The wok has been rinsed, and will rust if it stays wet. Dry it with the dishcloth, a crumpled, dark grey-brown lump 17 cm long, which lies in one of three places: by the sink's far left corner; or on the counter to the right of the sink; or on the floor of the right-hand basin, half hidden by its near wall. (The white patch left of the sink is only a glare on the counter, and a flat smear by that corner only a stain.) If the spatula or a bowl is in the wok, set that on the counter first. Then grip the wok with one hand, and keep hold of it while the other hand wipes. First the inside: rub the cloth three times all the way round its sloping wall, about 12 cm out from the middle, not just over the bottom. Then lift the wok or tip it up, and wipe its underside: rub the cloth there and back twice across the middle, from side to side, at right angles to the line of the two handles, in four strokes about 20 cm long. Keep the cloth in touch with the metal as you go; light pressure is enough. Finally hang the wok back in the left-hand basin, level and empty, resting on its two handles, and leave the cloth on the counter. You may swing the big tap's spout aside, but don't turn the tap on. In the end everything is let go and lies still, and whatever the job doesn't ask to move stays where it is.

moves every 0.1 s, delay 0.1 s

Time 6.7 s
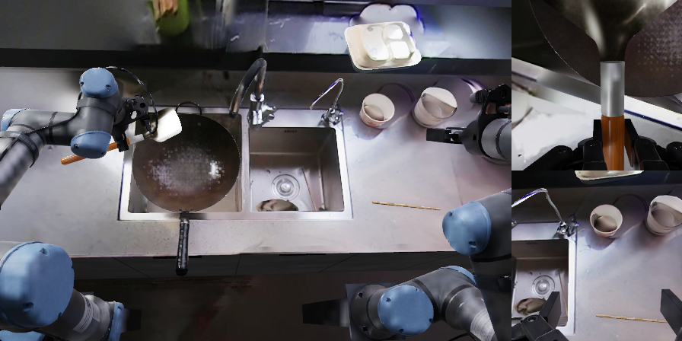C568 R629693351499587550600500502087 L415772374495600499553502415021

L372541508502439498490
L373541495502439498490
L382538484502443498490
L400532478501450498490
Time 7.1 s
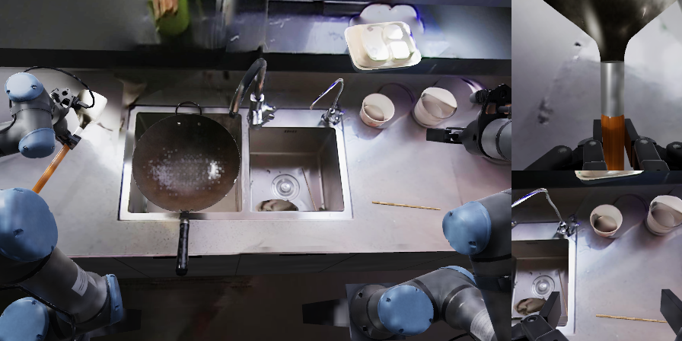C568 R629693351499587550600500502087 L370786375498600499597501475021

L422526478501461498490
L452516484501475499490
L479508492501489500490
L495503498
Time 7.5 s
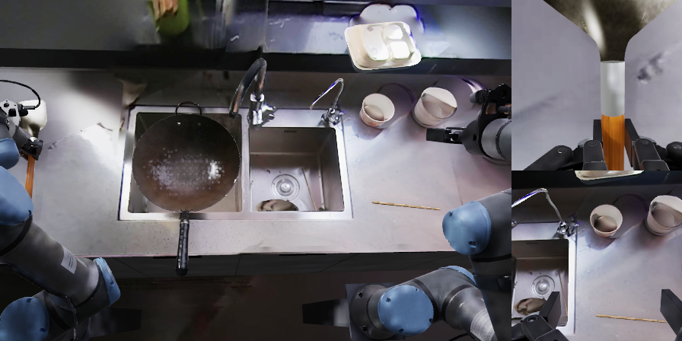C568 R629693351499587550600500502087 L350792369500600500599500512021

L499502499
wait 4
L500502500
L500502500
L500503500
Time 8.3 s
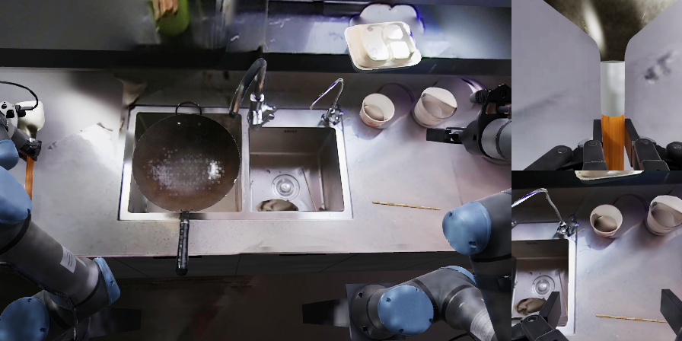C568 R629693351499587550600500502087 L349793368500600500599500512021

L500502500
hold
L500502500
L500502500
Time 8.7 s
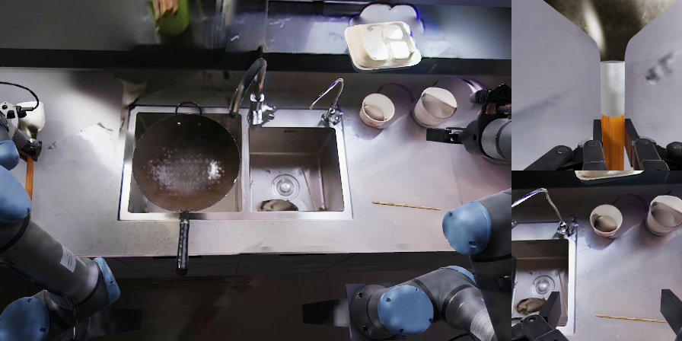C568 R629693351499587550600500502087 L349794368500600500599500512021

L500502500
L500502500
L500502500
hold
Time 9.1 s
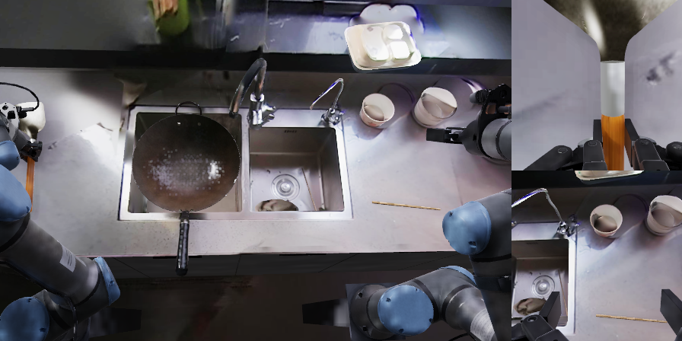C568 R629693351499587550600500502087 L349795368500600500599500512021

L500501500
L500502500
L500502500
L500502500
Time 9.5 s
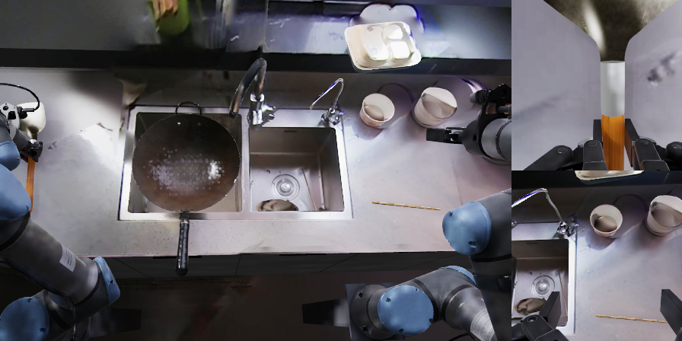C568 R629693351499587550600500502087 L349795368500600500599500512021

L500502500
L500502500
L500502500
L500502500
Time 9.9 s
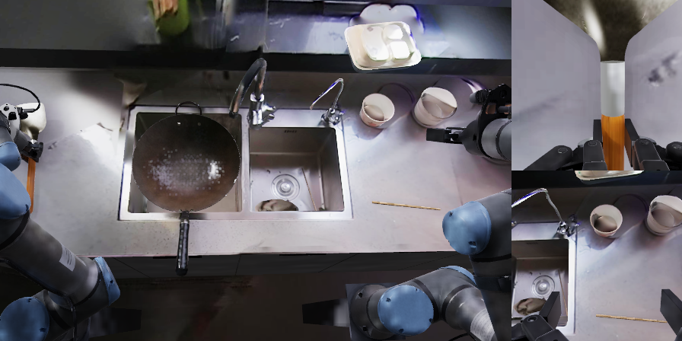C568 R629693351499587550600500502087 L349796368500600500599500512021

L500502500
L500502500
L500502500
L500502500
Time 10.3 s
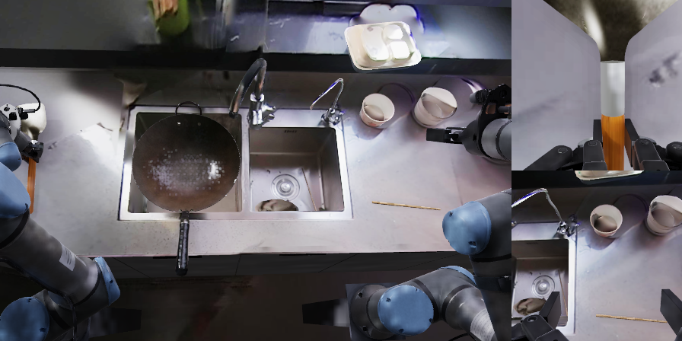C568 R629693351499587550600500502087 L349797368500600500599500512021

L500502500
L500502500
L500502500
L500502500
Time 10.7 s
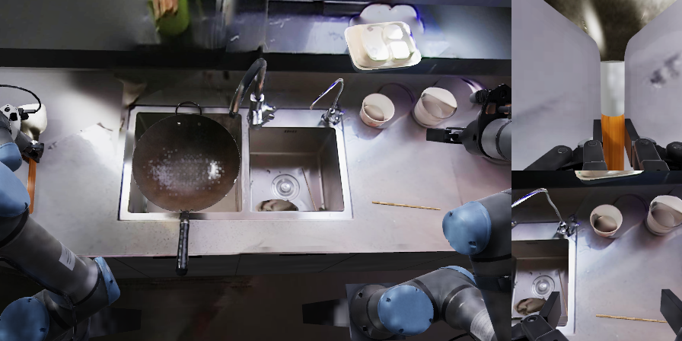C568 R629693351499587550600500502087 L349797368500600500599500512021

L500503500
L500502499
L500502499
L500502500
